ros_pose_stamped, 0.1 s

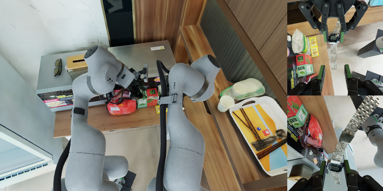R 398 60 502, -17 47 -86, -95 -31 1, 35. L 362 147 552, 21 -53 -82, -93 -38 0, 39. Camera -88 -41 1331, 48 20 -85, 39 -92 0
right_pose: {position: {x: 0.3982, y: 0.0599, z: 0.5023}, orientation: {x: -0.781, y: 0.567, z: 0.215, w: 0.148}}
right_gripper: {position: 0.0349}
left_pose: {position: {x: 0.3622, y: 0.1473, z: 0.5516}, orientation: {x: 0.793, y: -0.532, z: 0.246, w: 0.168}}
left_gripper: {position: 0.0393}

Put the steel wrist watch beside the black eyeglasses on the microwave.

right_pose: {position: {x: 0.3968, y: 0.0605, z: 0.5018}, orientation: {x: -0.778, y: 0.572, z: 0.215, w: 0.146}}
right_gripper: {position: 0.0000}
left_pose: {position: {x: 0.3639, y: 0.1445, z: 0.5489}, orientation: {x: 0.794, y: -0.533, z: 0.241, w: 0.165}}
left_gripper: {position: 0.0399}
